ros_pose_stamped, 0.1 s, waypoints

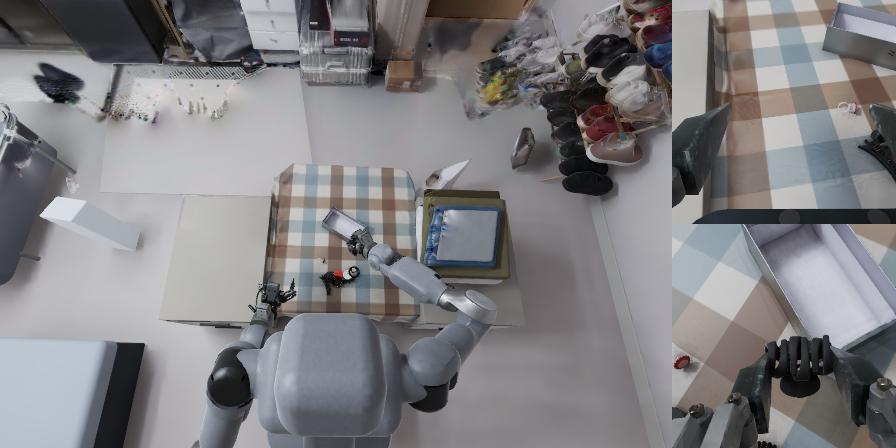R 494 -80 121, 43 31 -85, 59 -81 0, 41. L 311 201 230, 82 -15 -55, -17 -99 1, 88. Camera 63 1 1528, 34 0 -94, 3 -100 1
right_pose: {position: {x: 0.4938, y: -0.0796, z: 0.1210}, orientation: {x: -0.913, y: -0.298, z: -0.264, w: 0.085}}
right_gripper: {position: 0.0413}
left_pose: {position: {x: 0.3115, y: 0.2007, z: 0.2301}, orientation: {x: 0.877, y: -0.071, z: 0.472, w: 0.045}}
left_gripper: {position: 0.0882}

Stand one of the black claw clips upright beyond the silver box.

right_pose: {position: {x: 0.5294, y: -0.0850, z: 0.1283}, orientation: {x: -0.911, y: -0.309, z: -0.259, w: 0.087}}
right_gripper: {position: 0.0307}
